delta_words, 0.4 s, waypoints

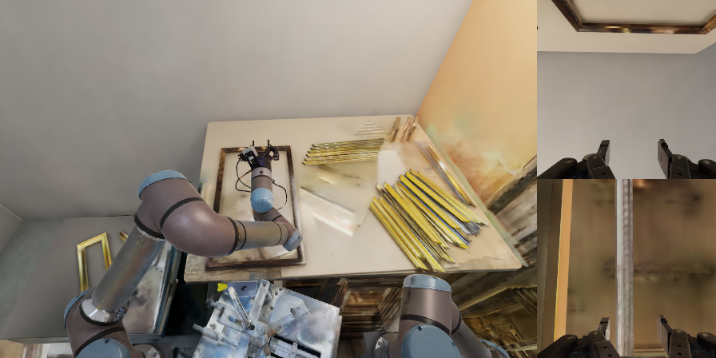R 711 1374 329, 0 10 99, -100 0 0, 56. L -45 680 793, -3 0 100, -100 0 -3, 56. Camera 940, -1 75 66, 100 2 0

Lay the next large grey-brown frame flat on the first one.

R right 1 down 3 away 8 ccw 1 close 1 L right 0 tipaway 0 open 1
